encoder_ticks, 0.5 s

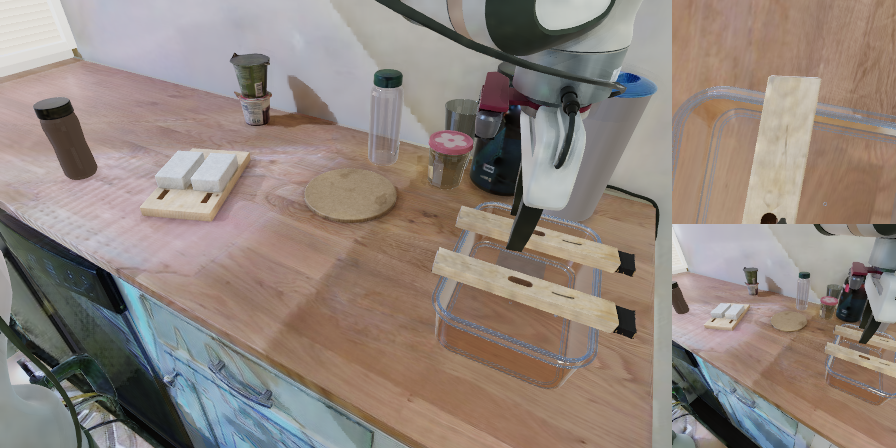R joints -32 2 -4 -115 1 120 -93, 464 -343 154, 2 -2 -100, 98 20 2, 55. Camera 1 -349 468, 68 40 -62, 49 -87 -1
1681,2075,2000,743,2054,3417,994,55

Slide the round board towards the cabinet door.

1888,2182,2036,796,2047,3582,695,56
